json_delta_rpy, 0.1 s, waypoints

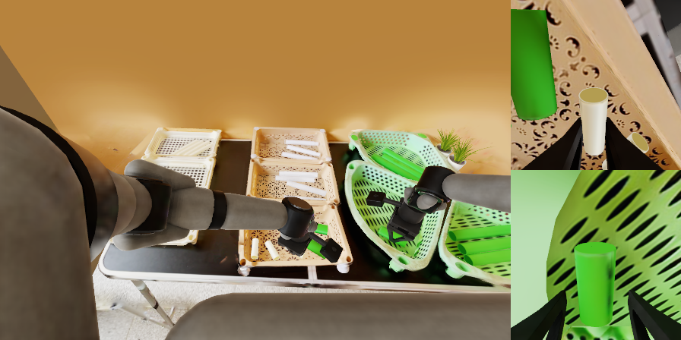R 441 -345 32, -1 0 -100, 81 -59 -1, 51. L 393 -48 28, 1 0 -100, -83 55 -1, 18. Base. Camera 64 60 677, 70 0 -72, 0 -100 0

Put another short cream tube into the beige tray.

{"right": {"position": {"x": 0.3, "y": 1.2, "z": -10.0}, "rotation": {"roll": 0.4, "pitch": 0.1, "yaw": -0.5}, "grip": 0.57}, "left": {"position": {"x": -0.5, "y": -0.7, "z": -8.7}, "rotation": {"roll": 0.1, "pitch": 0.1, "yaw": -0.1}, "grip": 0.14}}
